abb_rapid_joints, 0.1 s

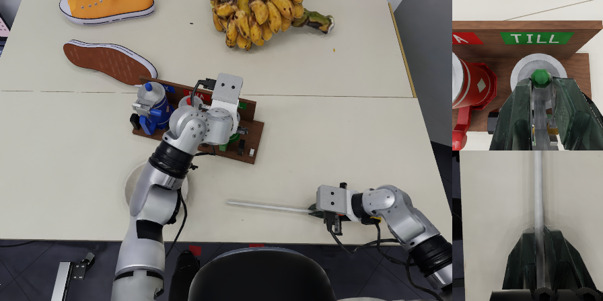R joints -7 -75 17 -14 26 12 60, 201 -177 13, 9 61 -79, 99 -17 -2, 8. L joints -80 17 -25 32 -86 70 53, 411 8 107, 60 -19 -78, -30 -95 0, 15. Camera 79 30 678, 39 -2 -92, -5 -100 0
T_ROB_R: MoveAbsJ [-7.1,-75.3,16.9,-14.1,26.1,12.3,60.0], vmax, fine, tool0;
T_ROB_R: g_MoveTo 7.6;
T_ROB_L: MoveAbsJ [-79.7,16.7,-25.5,32.4,-86.3,70.0,52.7], vmax, fine, tool0;
T_ROB_L: g_MoveTo 14.6;

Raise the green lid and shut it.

T_ROB_R: g_MoveTo 0.0;
T_ROB_L: MoveAbsJ [-75.7,17.9,-25.0,24.9,-86.3,68.3,54.8], vmax, fine, tool0;
T_ROB_L: g_MoveTo 0.0;
